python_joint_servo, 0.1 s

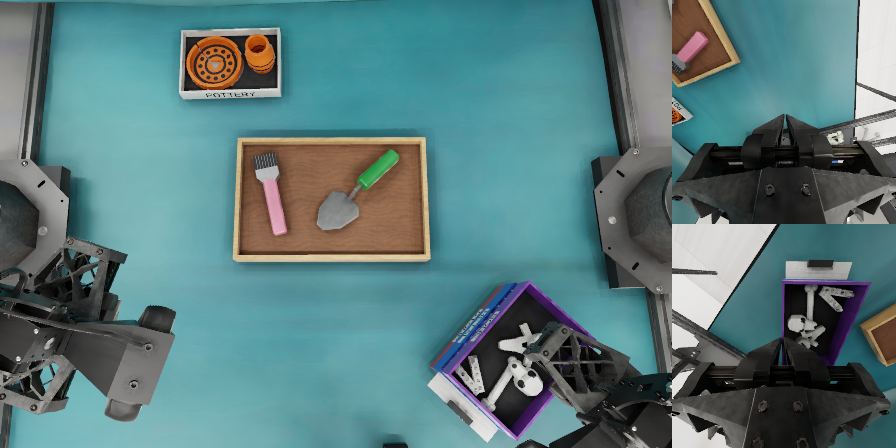R joints 44 -6 37 1 58 -1, -203 -263 105, -2 0 -100, 71 71 -1, 3. L joints -30 -17 36 0 70 -11, -125 246 154, 0 -1 -100, -94 33 -1, 1. Camera -128 -3 673, 20 0 -98, -2 -100 0
right.servo_j([0.765, -0.106, 0.641, 0.012, 1.018, -0.010])
right.gripper.move(0.003)
left.servo_j([-0.524, -0.290, 0.632, 0.006, 1.227, -0.186])
left.gripper.move(0.001)

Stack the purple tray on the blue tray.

right.servo_j([0.756, -0.116, 0.631, 0.006, 1.038, -0.016])
right.gripper.move(0.000)
left.gripper.move(0.002)
